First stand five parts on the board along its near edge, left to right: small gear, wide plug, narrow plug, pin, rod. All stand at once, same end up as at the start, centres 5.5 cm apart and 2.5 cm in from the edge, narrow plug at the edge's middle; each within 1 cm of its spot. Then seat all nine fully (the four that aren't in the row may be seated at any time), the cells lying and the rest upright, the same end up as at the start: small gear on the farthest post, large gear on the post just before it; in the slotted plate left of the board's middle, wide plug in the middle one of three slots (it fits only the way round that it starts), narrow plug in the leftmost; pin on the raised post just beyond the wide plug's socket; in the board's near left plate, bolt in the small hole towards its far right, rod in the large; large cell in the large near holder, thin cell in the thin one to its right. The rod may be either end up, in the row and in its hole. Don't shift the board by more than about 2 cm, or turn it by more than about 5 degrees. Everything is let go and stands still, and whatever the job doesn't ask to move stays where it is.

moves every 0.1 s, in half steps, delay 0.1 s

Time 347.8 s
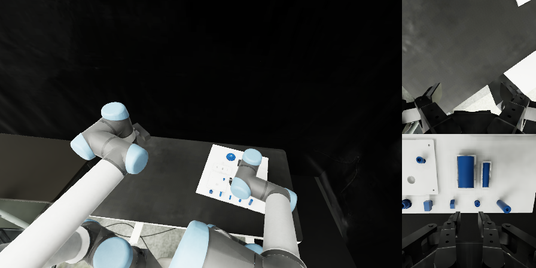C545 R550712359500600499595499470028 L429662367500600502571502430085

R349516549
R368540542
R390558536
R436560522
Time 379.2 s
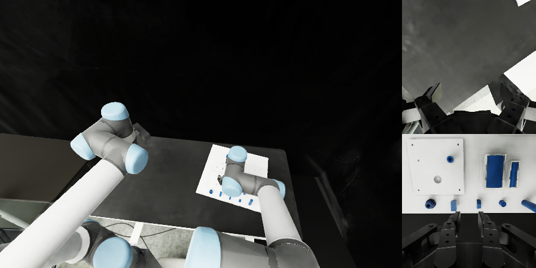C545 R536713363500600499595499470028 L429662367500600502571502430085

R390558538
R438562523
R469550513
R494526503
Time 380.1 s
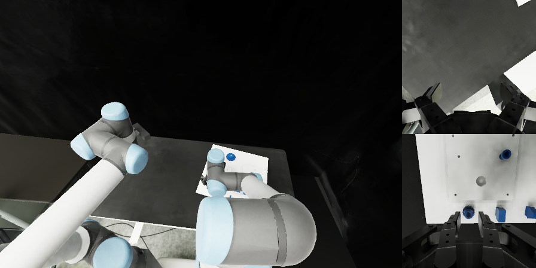C545 R519725369501600500595499470028 L429662367500600502571502430085

R498526502
R498522500
R498512500
R500506498
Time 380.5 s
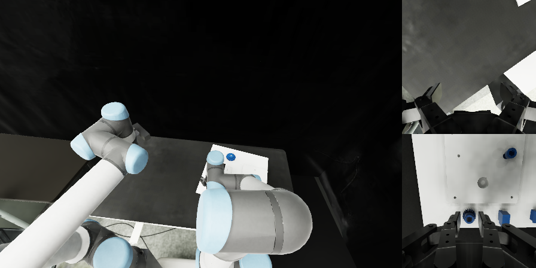C545 R519729369501600500595499470028 L429662367500600502571502430085

hold
hold
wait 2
R498498502500500500473
R500496502500500500473
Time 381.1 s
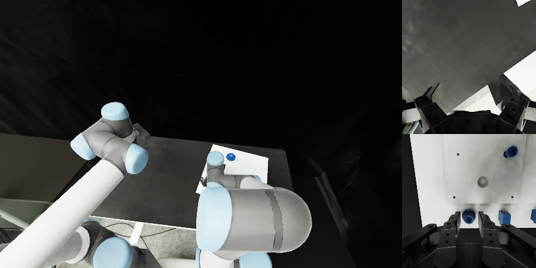C545 R519730369500600499595499470027 L429662367500600502571502430085

R500496502500500500474
R500498500500500500487
R500480502500500500487
R500462502500500500487
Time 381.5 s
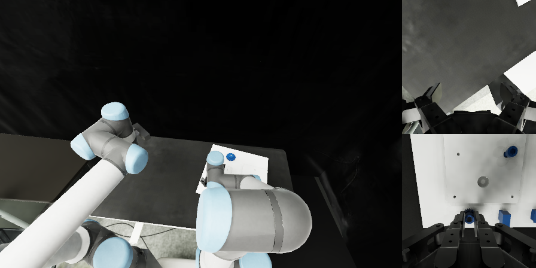C545 R519729369500600499595499470014 L429662367500600502571502430085

R500444502
R500442502
R500460504
R500482504
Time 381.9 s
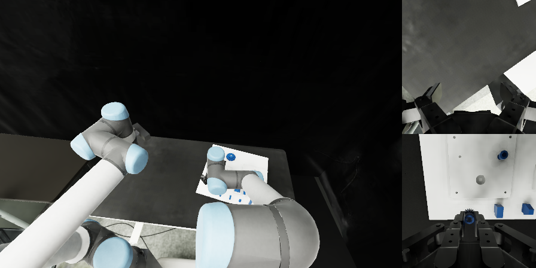C545 R519721369500600499595499470014 L429662367500600502571502430085

R500498504
R500498504
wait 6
R500516498
R498532496
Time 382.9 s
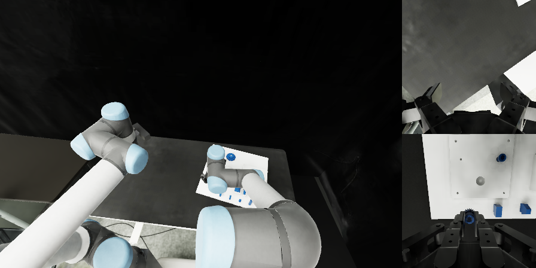C545 R519720369500600499595499470014 L429662367500600502571502430085

R498548496
R498550496
R500540496
R500526496
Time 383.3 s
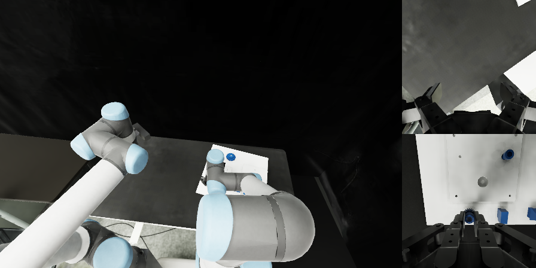C545 R518727369500600500595499470014 L429662367500600502571502430085

R500512496
R500506496
R500502496
R500502496
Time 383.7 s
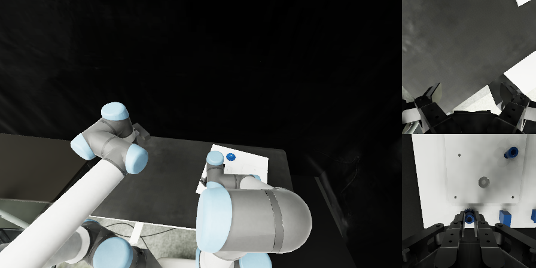C545 R518729369500600500595499470014 L429662367500600502571502430085

R500502496
R500502496
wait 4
R500500500500500500514
R500500500500500500514
